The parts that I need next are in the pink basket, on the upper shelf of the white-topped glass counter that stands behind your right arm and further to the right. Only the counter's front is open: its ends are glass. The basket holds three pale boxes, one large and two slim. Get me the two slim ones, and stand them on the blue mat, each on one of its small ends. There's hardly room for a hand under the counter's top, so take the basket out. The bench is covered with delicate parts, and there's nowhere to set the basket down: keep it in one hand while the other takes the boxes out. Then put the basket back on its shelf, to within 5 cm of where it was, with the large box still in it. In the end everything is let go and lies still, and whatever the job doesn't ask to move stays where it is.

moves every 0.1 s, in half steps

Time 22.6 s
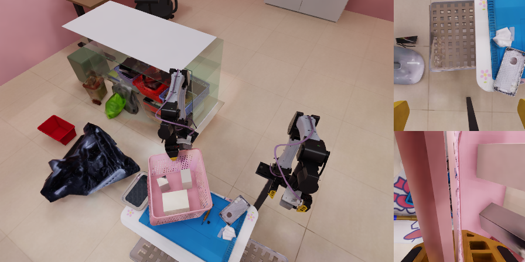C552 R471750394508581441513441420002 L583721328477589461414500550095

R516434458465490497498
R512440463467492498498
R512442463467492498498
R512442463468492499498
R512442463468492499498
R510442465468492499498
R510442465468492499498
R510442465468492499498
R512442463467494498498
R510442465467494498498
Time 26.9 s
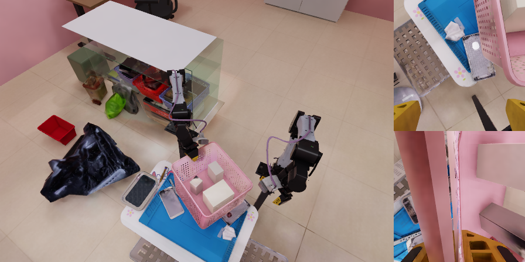C552 R498748392534574442542433439002 L568725342456588483459497591074

R544590505510474501498 L443514566503562508500
R537586505507478500498 L444516568503560508500
R531580504507480500498 L444520568504560507500
R524564503504484499498 L446520567504558507500
R518552502504488499498 L445520565504558509500
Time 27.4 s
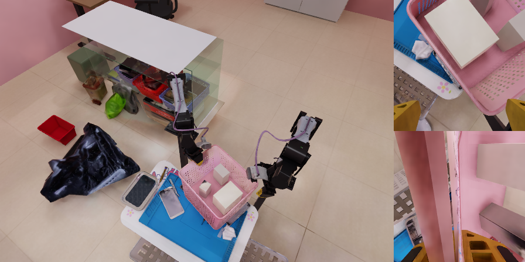C552 R504760393539576449550435442002 L558728354451587500495497600074

R512538504503492498498 L444522563505558508500
R509532506505494497498 L441524560505558508500
R507532510508494497498 L440524558505558508500
R506534513509496499498 L443524559505558508500
R504536514511496498498 L446524560505558508500
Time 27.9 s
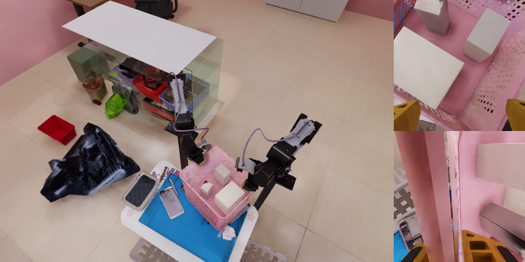C552 R505760392541575447551434445002 L547732364452586518530497595074

R504536514511496498498 L446524560505558508500
R504536514511496498498 L449524560507558507500
R503536515511496498498 L450524559507558507500
R503538515512498500498 L454524557507556507500
R503538515512498500498 L458518552505550508500
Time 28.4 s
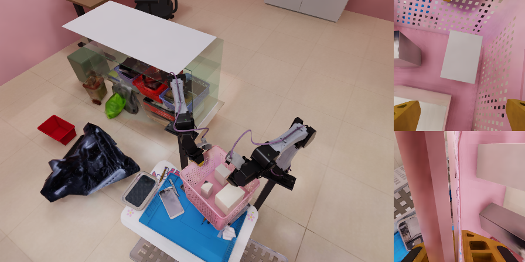C552 R505759392541574447551433445002 L538739374461585535561495579074

R503538515512498500498 L469508537504536509500
R503538515512498500498 L477508530504526509500
R503538515512498500498 L482510524505518508500
R503534515512498500498 L483516525508516504500
R503526512509498499498 L488520525511514502500
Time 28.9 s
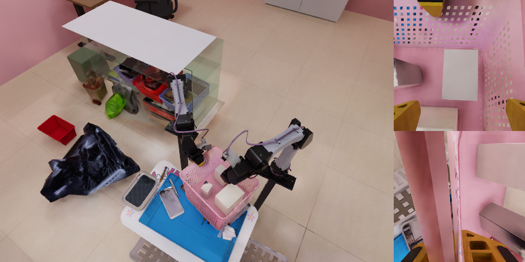C552 R505761392541575448551434444002 L534741377463585538571500570074

R502522511508498497498 L491524523510510501500
R503522512508498497498 L493522522510508501500
R503522512508498497498 L494522520510506501500
R502522511509498499498 L494516520510504501500
R502522511507498500498 L496514519510504501500
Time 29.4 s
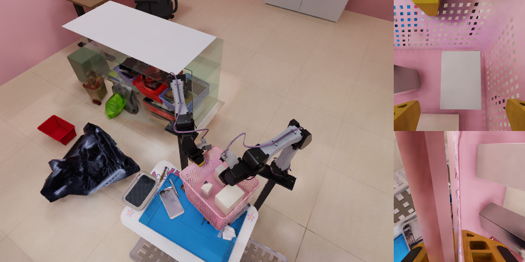C552 R505761392541575448551434444002 L533745378464585539573500568074

R502522511506498498498 L498508518510504501500
R502522511508498497498 L499504517509504499500
R502522511509498499498 L500502519511504498500
R502520511509498499498 L502502518511504498500
R502520511509498499498 L502502518511502498500
R502520511508498497498 L502502518511502498500
R502520511508498497498 L502502518511502498500
R502522511509498499498 L502502518511504498500
R502522511509498499498 L502502518511504498500
R502522511509498499498 L502502518511504498500
R502520511509498499498 L502502518511502498500
R502520511507498500498 L502502518511502498500
R502518511506498498498 L502502518511502498500
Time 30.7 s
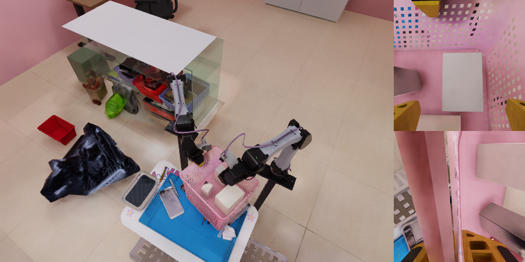C552 R505762392541576449551435444002 L533745378463584539573500568074

R502516511506498498498 L502502518511504498500
R502516511506498498498 L502502518511504498500
R501516509506498498498 L501504516509502499500
R501516509 L502504513509502499500
R501516509 L502504513508502497500
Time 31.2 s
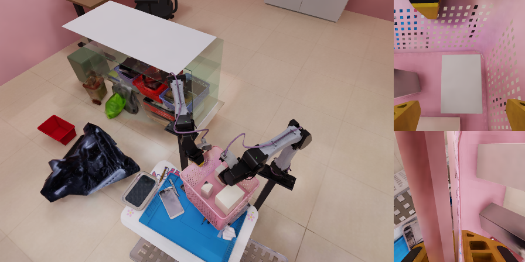C552 R505762393541576449551435444002 L533745379463584540574499568074

R501516509 L502502513506502498500
R501516509 L500502512506502498500
R501516509 L500502512506502498500
R499510506 L502502511506502498500
R499504503 L502502511506502498500
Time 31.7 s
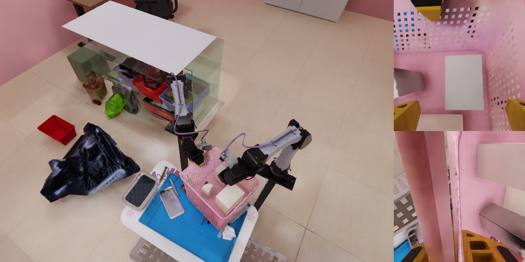C552 R505764394542577451551436443002 L533745379464584540574499568074

L502502511506502498500
L502502511506502498500
L502502511508502497500
L495514515506500498500
L489528517
L486542519
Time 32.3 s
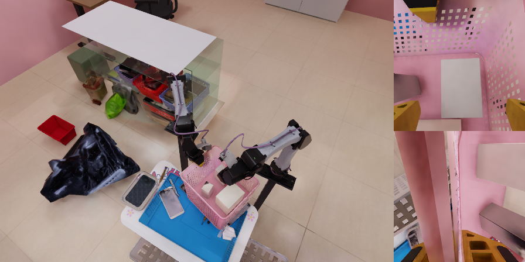C552 R505764394542577451551436443002 L533748381465583543575497566074

L484544515
L482538509
L483524504
L484518501
L488520500
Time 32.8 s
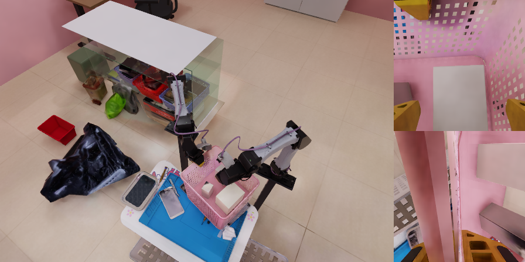C552 R505764394542577451551436443002 L531755383465583543575497566074

L492522503
L493520504
L492518503
L492518503
L494516502
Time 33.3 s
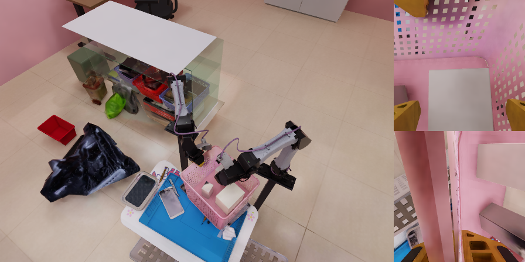C552 R505764394542577451551436443002 L530758384464583543575498567074

L494514502
L496510501
L497508499
L500508500
L500508500
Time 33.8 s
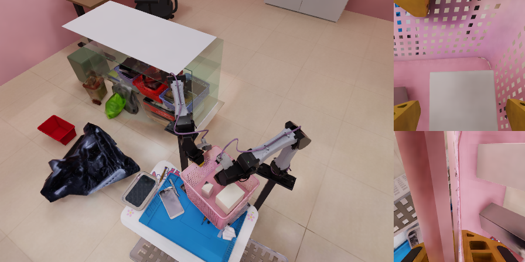C552 R505764394542577452551436443002 L529759384464583543574498567074

L500506500
hold
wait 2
L500502500501498497495
L501502502502500499495
L500502500502500499490
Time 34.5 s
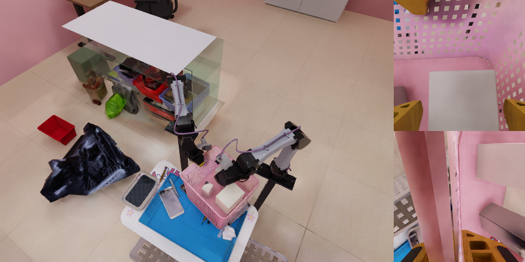C552 R505764394542577452551436443002 L529760384464583543574497567068

L500500500500500500490
L500500500500500500490
L500500500500500500490
L501500502500500500490
L500500500500500500490
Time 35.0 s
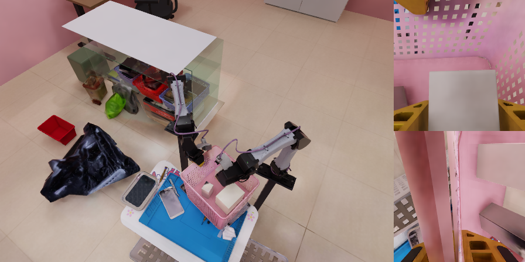C552 R505764394542577452551436443002 L529760384464583543574497567050

L500500500500500500490
L501500502500500500490
L500500500500500500490
L500500500500500500495
L500500500500500500495
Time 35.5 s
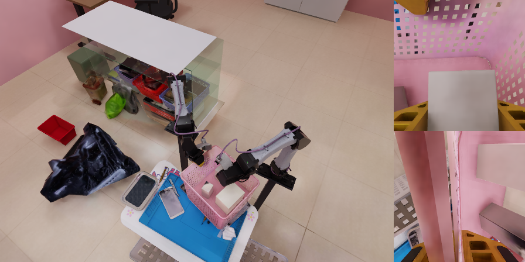C552 R505764394542577452551436443002 L529760384464583543574497567045

L500492500500500500495
L500484500500500500505
L500462500
L500442500
L497418499
L501408502
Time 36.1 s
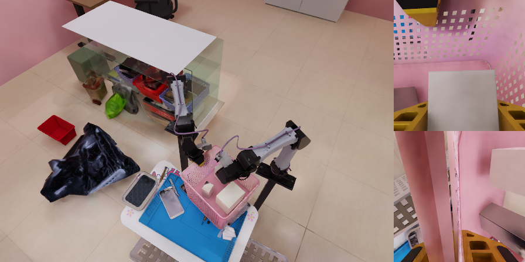C552 R506764394543577452551436443002 L528752384463583542574499567045

L507404503
L509408503
L506416498503492493500
L503420493504484492500
L492430477504472492500
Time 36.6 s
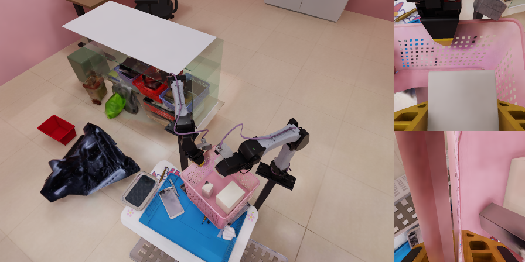C552 R506764394543577452551436443002 L526734383461582541572499570045

L480438463503460493500
L470452448501452494500
L463460436501444494500
L455468424499442496500
L448472417498442497500
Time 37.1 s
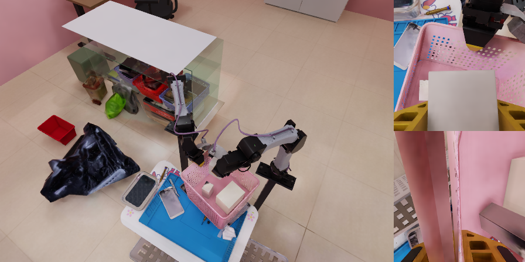C552 R506764394543577452551436443002 L518727374454583531550495586045

L441478414497442499500
L439482411496442501500
L441488410495444503500
L438490406493446504500
L438496406492446505500
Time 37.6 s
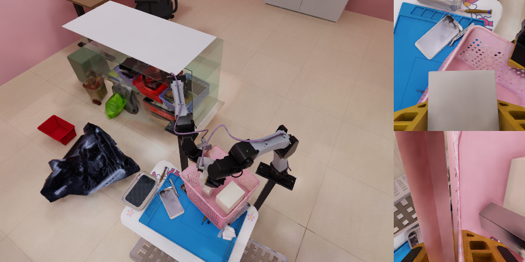C552 R506764394543577452551436443002 L507727361449585517521493597045

L437498405490448507500
L438502406490448507500
L439502404490448507500
L439506404491448508500
L442510404489450509500
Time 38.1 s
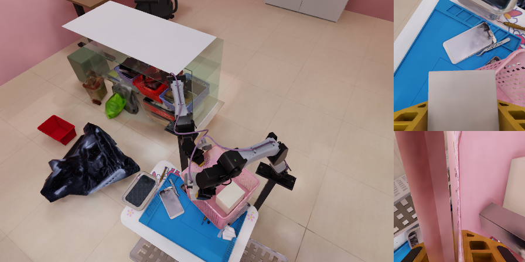C552 R506764394543577452551436443002 L496734348449586502494494600045

L446516406488450508500
L444518408488450508500
L445522409487450509500
L447526413488450510500
L454534420488450510500
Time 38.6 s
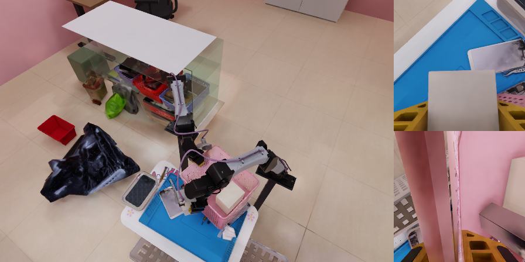C552 R506764394542577452551436443002 L487745336452587488468495594045

L454534423488450510500
L458540429486452512500
L464552435487452509500
L471560445487458509500
L473558455487464509500
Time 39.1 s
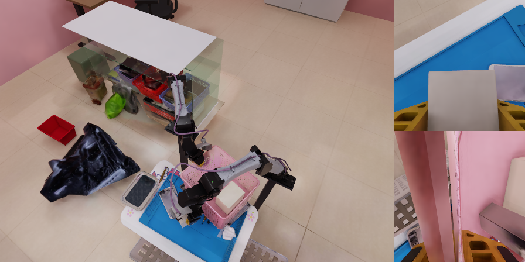C552 R506764394542577452551436443002 L483758328457587476445497584045

L477540462487472509500
L480528465486478512500
L481518467486482512500
L484516472487486509500
L484504472485488510500
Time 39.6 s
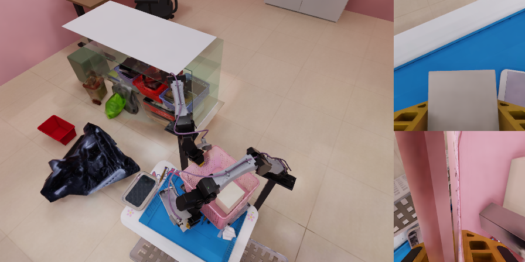C552 R506764394542577452551436443002 L482769326460587472438497578045

L482496473485490510500
L487500477488492508500
L489496476488492508500
L490502478488492508500
L491504479489494505500
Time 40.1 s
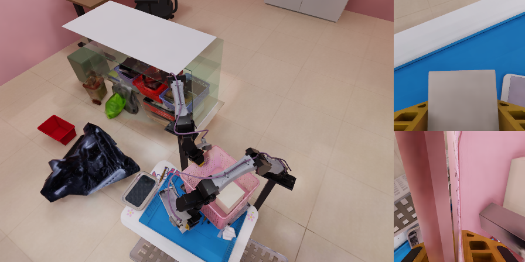C552 R506764394542577452551436443002 L481772326459586470437497577045

L491500479489494505500
L490492478487494506500
L490494478487494506500
L493494478489494505500
L491488479489494505500
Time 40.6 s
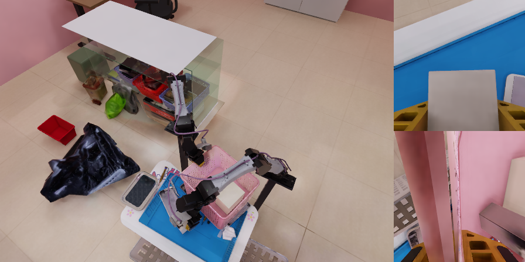C552 R506764394542577452551436443002 L481774325459586470436497577045

L491486479489494505500
L491486479489494505500
L491486479489494505500
L491486479489494505500
L492486481489494505500
L492486481489494505500
L493488483491496504500
L496490486492496503500
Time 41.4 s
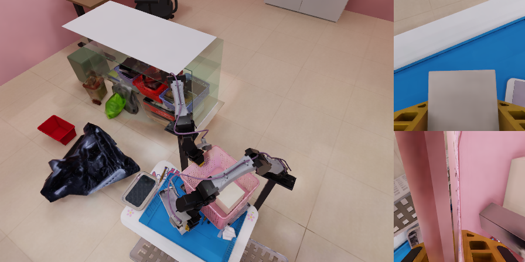C552 R506764394542577452551436443002 L481773324459585468436497576045

L496490486492496503500
L496490486492496503500
L497490488492498503500
L497492488492498503500
L497492488492498503500
L497490488494498502500
L497488488492498503500
L495486489492498503500
L496486486492498503500
L497488488492498503500
L497486488492498503500
L495488489492498503500
L495488489492498503500
L497488488492498503500
L497488488492498503500
L497490488494498502500
L497494488494498502500
L497502488494498502500
L497508488494498502500
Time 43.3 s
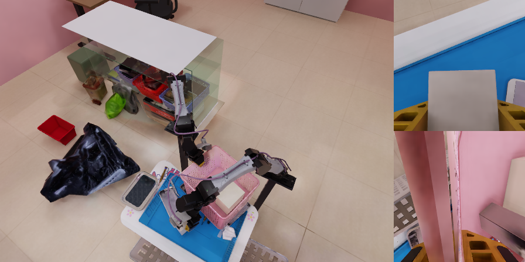C552 R506764394542577452551436443002 L481774324459585468436498576045

L498512489
L498512489
L497508488
L501510487
L501508487497498499536
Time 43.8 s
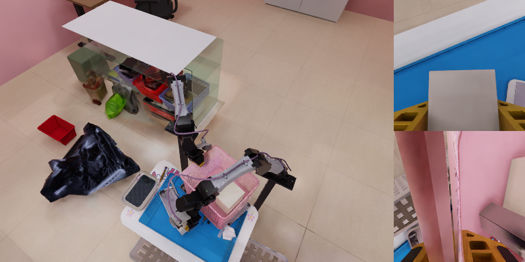C552 R506764394542577452551436443002 L480775325458585467436498576052

L501510487497498499536
L501508487496498498521
L500506488
L501506487
L501504487
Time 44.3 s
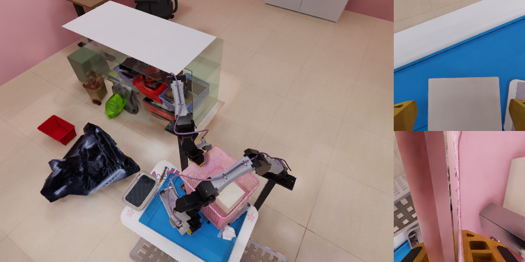C552 R506764394542577452551436443002 L480776325458585467436498576080

L501494487
L502486489
L503464491
L506442491
L509420496
L517412503496496501500
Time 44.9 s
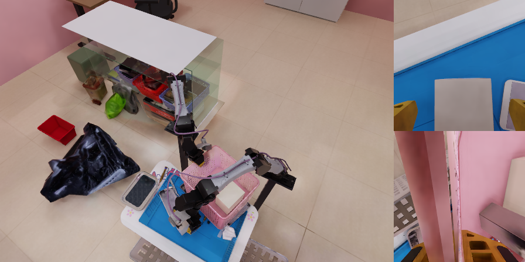C552 R506764394542577452551436443002 L480771325459585468436498576080

L531418522497494499495
L541414537497492499495
L549410552496490501490
L556416559497488499490
L560430559499486498490
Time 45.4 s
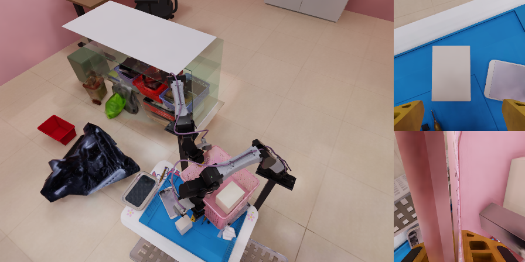C552 R506764394542577452551436443002 L485762333461586468434498575068

L563438556499484496494
L564442554499482496500
L564440554499480496500
L567438554498480497500
L568438553499480496500
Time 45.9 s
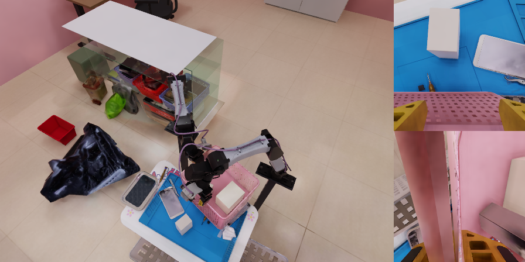C552 R506764394542577452551436443002 L494754347465588468429497571062

L571442554498480494500
L572446555498478494500
L574456554500478493500
L571462549500478493500
L561468531498480494500
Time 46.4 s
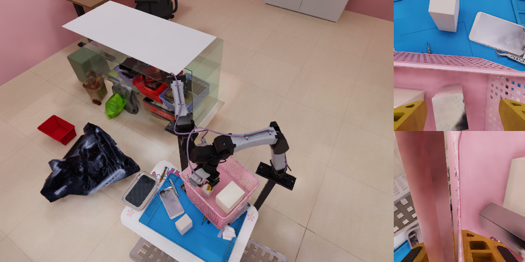C552 R506764394542577452551436443002 L504746361470590468423497564062

L556480523497482492500
L550488517497482492500
L545492514497484495500
L537496505495488496500
L531496496494490499500
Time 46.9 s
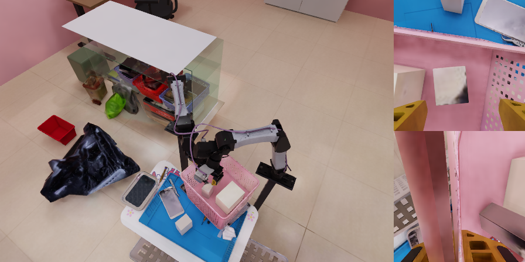C552 R506764394542577452551436443002 L509748366477592469419499559062

L522494490493492500500
L517494489492494503500
L512488490491496504500
L509488489492496505500
L506486487492496505500
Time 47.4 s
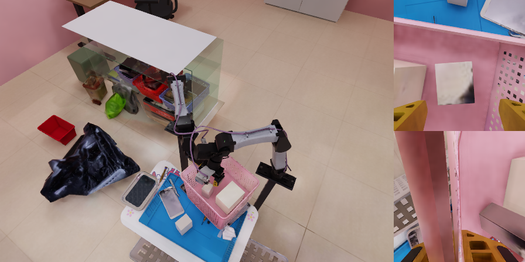C552 R506764394542577452551436443002 L511751367479593469418501557062

L506484487492496505500
L508482487492498505500
L508480487491498504500
L511478488492498503500
L511476488492498503500
